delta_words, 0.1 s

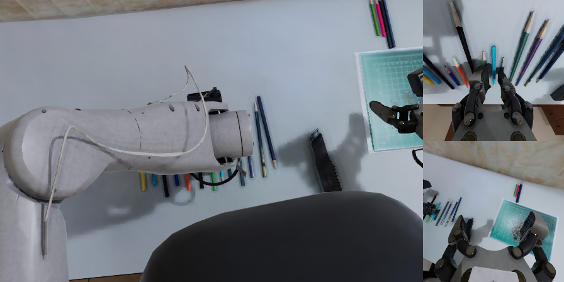R 338 807 222, -35 58 73, 90 -1 44, 121. L 17 994 124, 0 100 0, 99 0 15, 14. Camera 1008, 0 99 15, 100 0 0

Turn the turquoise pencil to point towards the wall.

L down 1 near 1 tipaway 0 close 14
